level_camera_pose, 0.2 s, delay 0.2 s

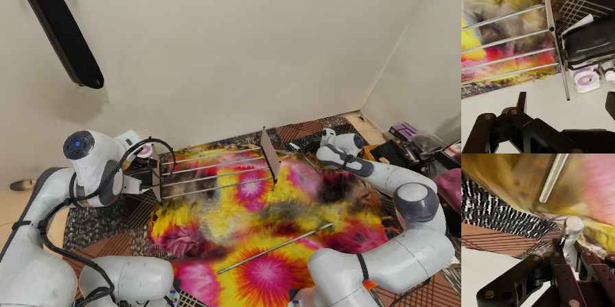R 407 988 838, -44 75 50, -72 4 -69, 14. L -322 674 495, 3 88 48, -100 -1 7, 88. Camera 1064, 0 77 63, 100 0 0
R602747459456575550428504431014 L419668374503588548400499507088

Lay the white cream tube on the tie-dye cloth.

R601752443459577550427505432000
